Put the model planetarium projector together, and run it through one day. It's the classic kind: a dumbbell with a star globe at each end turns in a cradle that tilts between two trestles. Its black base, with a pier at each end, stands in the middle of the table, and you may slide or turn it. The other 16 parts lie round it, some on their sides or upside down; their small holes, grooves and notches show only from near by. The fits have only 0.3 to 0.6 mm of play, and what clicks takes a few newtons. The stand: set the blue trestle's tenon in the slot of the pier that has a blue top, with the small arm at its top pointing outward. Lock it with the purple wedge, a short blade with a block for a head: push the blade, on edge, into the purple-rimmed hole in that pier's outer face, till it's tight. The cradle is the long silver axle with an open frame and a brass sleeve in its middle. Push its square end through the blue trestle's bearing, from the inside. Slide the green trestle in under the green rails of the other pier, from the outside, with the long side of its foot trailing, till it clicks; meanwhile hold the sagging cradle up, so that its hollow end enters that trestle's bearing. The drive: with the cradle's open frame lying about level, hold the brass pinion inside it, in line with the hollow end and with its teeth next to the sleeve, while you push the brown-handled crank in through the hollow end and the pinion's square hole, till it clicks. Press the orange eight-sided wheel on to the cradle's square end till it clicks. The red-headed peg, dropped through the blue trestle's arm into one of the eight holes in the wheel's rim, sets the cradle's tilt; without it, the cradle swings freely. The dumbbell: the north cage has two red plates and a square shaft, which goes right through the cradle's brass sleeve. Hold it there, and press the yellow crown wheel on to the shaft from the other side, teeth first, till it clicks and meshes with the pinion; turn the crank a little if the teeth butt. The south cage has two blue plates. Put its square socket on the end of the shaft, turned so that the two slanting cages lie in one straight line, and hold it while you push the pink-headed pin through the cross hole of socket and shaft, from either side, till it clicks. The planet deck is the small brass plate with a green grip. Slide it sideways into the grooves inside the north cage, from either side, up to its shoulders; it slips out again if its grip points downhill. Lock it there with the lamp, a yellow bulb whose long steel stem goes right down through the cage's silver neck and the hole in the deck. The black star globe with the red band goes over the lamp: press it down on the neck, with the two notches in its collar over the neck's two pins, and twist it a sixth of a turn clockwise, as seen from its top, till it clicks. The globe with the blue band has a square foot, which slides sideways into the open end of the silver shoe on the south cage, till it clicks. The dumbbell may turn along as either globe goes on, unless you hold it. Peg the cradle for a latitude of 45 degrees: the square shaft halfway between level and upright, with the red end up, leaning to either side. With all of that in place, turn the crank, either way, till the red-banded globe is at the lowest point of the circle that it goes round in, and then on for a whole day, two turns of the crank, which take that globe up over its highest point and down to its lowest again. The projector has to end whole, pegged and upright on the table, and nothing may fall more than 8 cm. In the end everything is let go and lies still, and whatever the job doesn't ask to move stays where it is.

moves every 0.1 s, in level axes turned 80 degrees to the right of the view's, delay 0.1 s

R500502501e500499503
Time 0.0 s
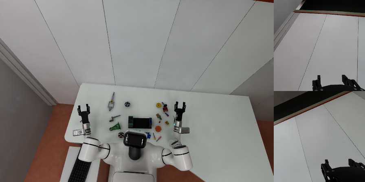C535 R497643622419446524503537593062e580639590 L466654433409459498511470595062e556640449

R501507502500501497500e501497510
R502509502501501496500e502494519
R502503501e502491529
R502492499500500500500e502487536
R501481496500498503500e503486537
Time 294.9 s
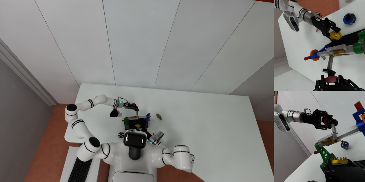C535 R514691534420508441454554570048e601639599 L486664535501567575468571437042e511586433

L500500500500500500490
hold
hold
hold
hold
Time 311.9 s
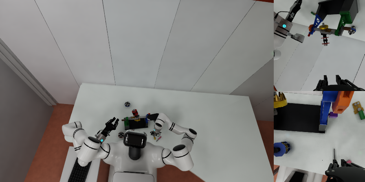C535 R536703568501600500497500600016e568624609 L513634496428502570438544435027e526613428

L495497501502500504500e507491482
L491503499502500505500
L491503500502500505500
L493502501502501505500e506497490
L494501501502501504500e509496486
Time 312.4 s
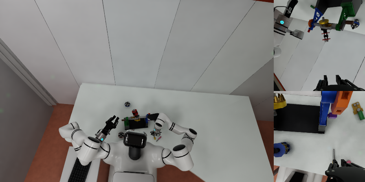C535 R536703569501600500497500600016e568623609 L510634497429493570434542438027e527612424

L494503499501500504500
L494502500501500504500
L495502501501500503500
L497500501e506500494
Le506499493
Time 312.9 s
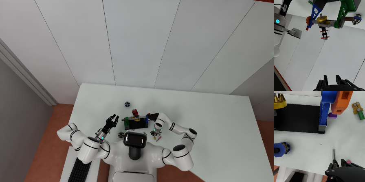C535 R536703568501600500497500600016e568623609 L507634497430487570432540439027e529612422

hold
hold
hold
R499510499
R498517499
R499518499499500500500
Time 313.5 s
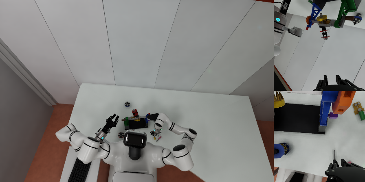C535 R535707569501600500497500600016e568624609 L507635497430488570432540439027e530611420

R499513499
R500510500
R500509499
R501509499
R501508499e499499501
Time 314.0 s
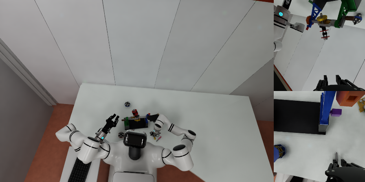C535 R535712568500600500497500600016e569626608 L507635497430488570432540439027e530611420

R500507499e498498501
R499506501
R500506501
R500505500
R500503499500500500484
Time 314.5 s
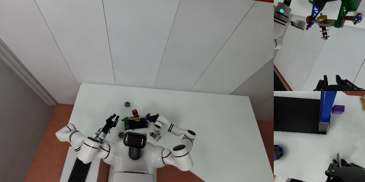C535 R535715568500600499497501600016e569626608 L507635497430488570432540439027e530611420

R501501499500500500484
R501500500500500500494
hold
hold
hold
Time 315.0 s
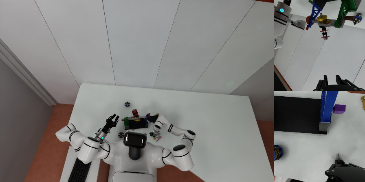C535 R535715568500600500497500600004e569625608 L507635497430488570432540439027e531611420

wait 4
R500490499 L502500500
R500480499 L503501500501499499500
R496476496496506500497 L503501500
R495478494493512500497 Le506499494
R494481491491514499497 Le505497493
R495483488491514498497e500491509
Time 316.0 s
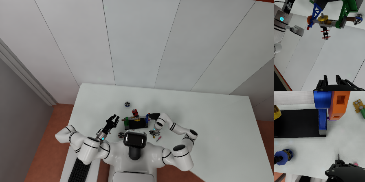C535 R533705565500600490511510599004e569623610 L508635497429488569433541438027e532612419

R494484486491515498497e497491508
R490482484490514498497
R489481482490514497497
R490481481490514496497
R491480480490514495497
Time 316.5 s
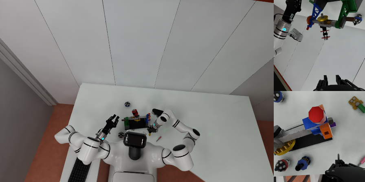C535 R529695556500596472539525589004e568621612 L508635497429488569433541438027e533612418

R491479478490514495497
R490477477490513495497 Le503498495
R490477476490513494497e491492501 Le504497495
R489477476490513493497e490491501
R487475478490513494497
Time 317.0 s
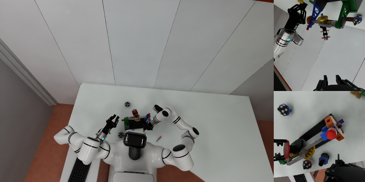C535 R524684544502589455563534570004e565620611 L508635497429488569433541438027e534612418

R486474476490513494497
R488475474489512492497
R493485484494506495497
R494486485494506495497
R491479478491510492497
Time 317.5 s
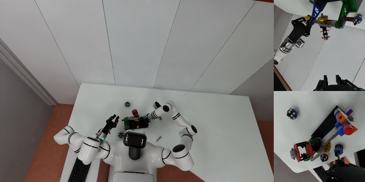C535 R519673535502582442579535551004e561619608 L508635497429488569433541438027e534611417

R493485484494507495497e494494500
R493484484494506495497e493493500
R489478482492510492497
R486474476490511491497
R489475475490510490497
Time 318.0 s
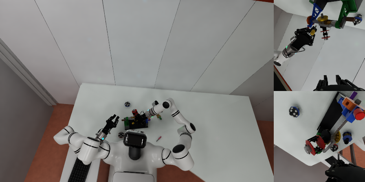C535 R514663525501572431591528531004e557617606 L508635497429488569433541438027e534611417

R489476476489510490497
R489477476489509489497
R490478477490509488497e492495494
R490477478490509488497e493495495
R490479482490508488497
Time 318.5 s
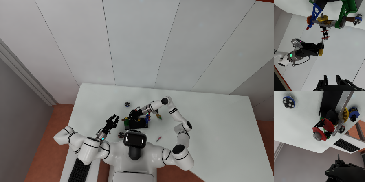C535 R509651513502558418599511510004e554616602 L508635497429488569433541438027e534611417

R491482483490507489497
R495488487494504493497
R496490490495504494497
R495489490494505493497
R495490491494504493497
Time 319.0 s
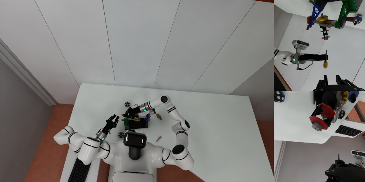C535 R505645507502547412600496500004e552617599 L508635497429488569433541438027e534611417

R496493493495503494497
R498493494496502495497
R498494494496502495497
R497494494496502495497
R497494495496503494497
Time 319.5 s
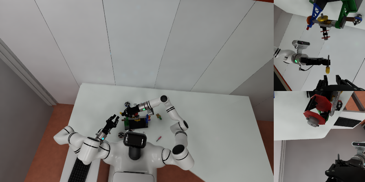C535 R504642504502540409599486496004e552617597 L508635497429488569433541438027e534611417

R498493495495503494497
R498495496497502497497
R498498498e499497502
hold
R498499501
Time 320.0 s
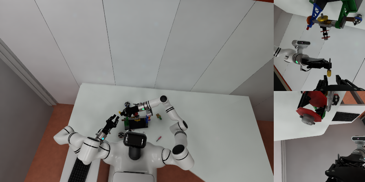C535 R504641503502537407598480494004e552618596 L508635497429488569433541438027e533611417

hold
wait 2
L494498506496501501500
L489497511492502502500
L488496511492502503500
L493498506496501502500
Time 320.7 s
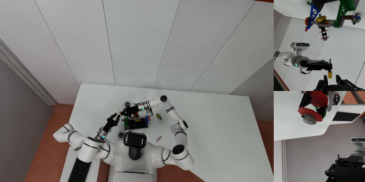C535 R503641503501537407598480494004e552617597 L505634500431492572431534437027e530608418

L495499505
L494500506
L494499506
L495499506
L496500505
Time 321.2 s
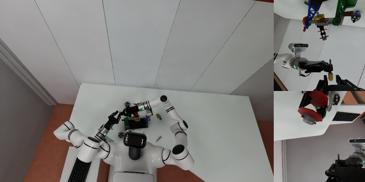C535 R503641503501537407598480494004e552617597 L502633503431492572430533436027e528606419

L496500505
L496500506
L497499504500500500473
L499500502500500500473
L500500501500500500485
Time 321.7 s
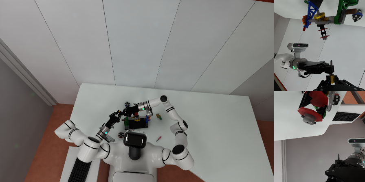C535 R503641503501537407598480494004e552617597 L501633504431492572430533436012e527606420

L500500501500500500488
L500500501500500500488
L500500501500500500488
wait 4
R501500500500500500514
R501500500500500500512
R500500500500500500508
hold
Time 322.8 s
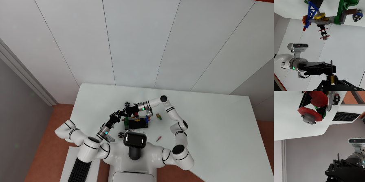C535 R503641503501537407598481494014e552617597 L501633505431492572430533436012e526606421

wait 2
R500497507
R500495512
R499494514
R499497509
R499497507
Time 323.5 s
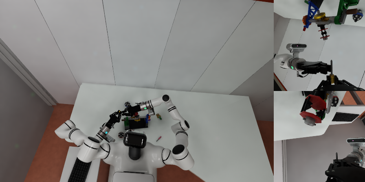C535 R503639507502537407598480494014e552616599 L501633505431492572430533436012e526606421

R499497508
R499497508
R499497508
R499497507
R499497507
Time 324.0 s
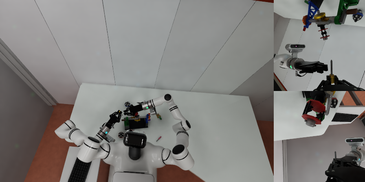C535 R503638510502537407598480494014e552616600 L501633505431492572430533436012e526606421

R499498506
R499499504
R499500502
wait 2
R502500513501499507510
R504502525503498515510
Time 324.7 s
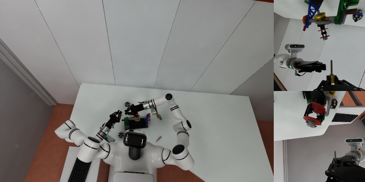C535 R504637513501537407599485495018e554616603 L501633505431492572430533436012e526606421

R503506530505499517506
R503508529506499517500
R503509527506499516500 L490505510500502495490
R502509526505499514500 L481510521500504490490
R501507519503499510500 L483508519499503493490
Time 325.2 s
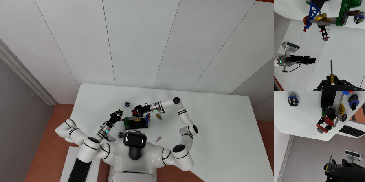C535 R506640527492544411599516499024e562617611 L497635509432497573432539438012e523604423

R501507518504499509500e511497513 L483509519499503494490
R502508520505498511500e513496515 L480511524500503492490
R501507520504499510500 L481509523499503494490
R502508519504499510500 L481510522499503494490
R501509521505498512500 L478511524499503493490
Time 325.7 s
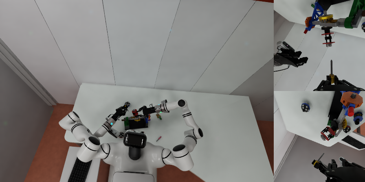C535 R507644536486548413594534504024e569617616 L487641519436506576435549441012e516598430

R501509520505499510500 L481509521499502494490
R502511522506498512500 L484509519499502493490e493490509
R502514527507497515500 L486512520499503491490
R503516530508497515500 L494512513499502495490
R504516529509497514500e521497511 L503512506
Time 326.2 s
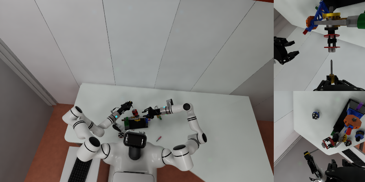C535 R508650548478553418581557515024e577618620 L480645529440514579440556443012e512593435

R503517529509496514500e520496511 L505509503
R502517529509496514500 L503504501
R502518528509497514500
R502517528509496514500
R502518528509496513500
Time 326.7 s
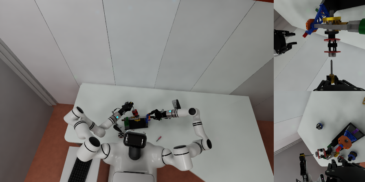C535 R509658562469559425560573532024e587618623 L481647530440515579440556444012e512595436

R502519527510496513500
R502520526510496513500
R501519526510496513500e517499503
R501519525511496513500e516498503
R501519525511495512500
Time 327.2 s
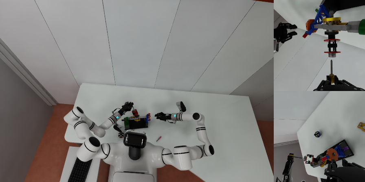C535 R510668575460563434536577552024e595620624 L481648530440515579440556443012e512595436

R502520522511494511500
R501520521511495511500
R500519520511495512500
R500519519512495512500
R500519517512495511500
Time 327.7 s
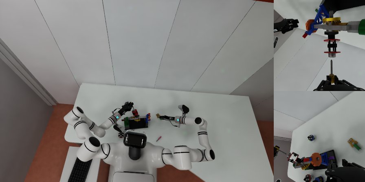C535 R510678586453567443512569572024e601621622 L481648530440515579440556443012e512595436

R500519516512495510500
R500519515512495510500
R500519514512494510500e510502497
R500519511512494509500e509501497
R499517513513494509500
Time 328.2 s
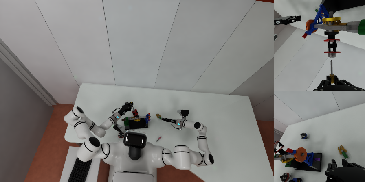C535 R510688593445569453490550586024e607624619 L481648530440515579440556443012e512595436

R499517510514494509500
R499517507514494509500
R499516504514493509500
R498516503513494508500
R497515501514494507500
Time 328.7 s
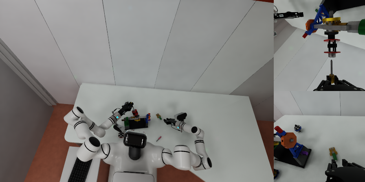C535 R509696598439571464472523593024e611627616 L481648530440515579440556443012e512595436

R497514499514493507500
R498508498508496505500
R497507497503499502500e500500500
R495507497504498502500e497500501
R495506499504498502500
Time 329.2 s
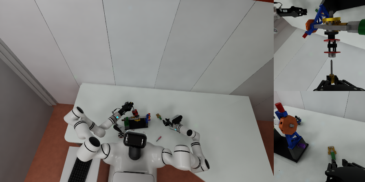C535 R508701597436571470464507593024e612629613 L481648530440515579440556443012e512595436

R495505498503499501500
R496505496503499501500
R495504497503499502500
R496505496503498502500
R498505497
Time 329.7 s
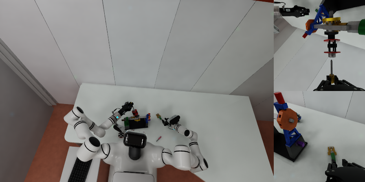C535 R506704596435571473462500592024e611630611 L481648530440515579440556443012e512595436

R498502498
R499500500
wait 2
R493507497
R488513495
R487512492
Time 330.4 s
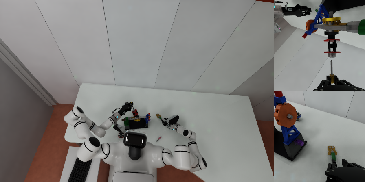C535 R504708595435571473461499592024e608631610 L481648530440515579440556443012e512595436

R490507494
R492506495
R493506496
R494505496
R494504496
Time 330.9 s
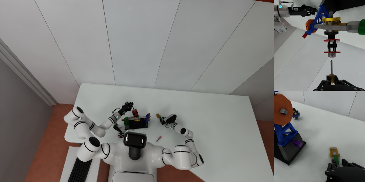C535 R500711593435571473461499592024e604633608 L481648530440515579440556443012e512595436

R495504496
R495504496
R495504497
R496502498
R498500498500501500476
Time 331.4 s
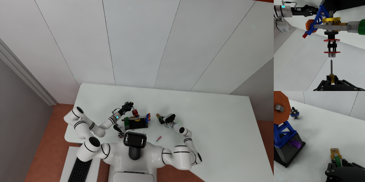C535 R498713592435571473461500592024e601634608 L481648530440515579440556443012e512595436

R499500499500501500476
R500500499500499500488e499498504
R500500500500500500488e499497504
R500500502500500500488
hold
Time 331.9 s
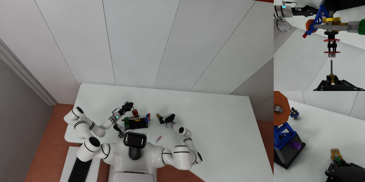C535 R497713592435571473461499592013e601634608 L481648530440515579440556443013e512595436

hold
hold
hold
hold
hold
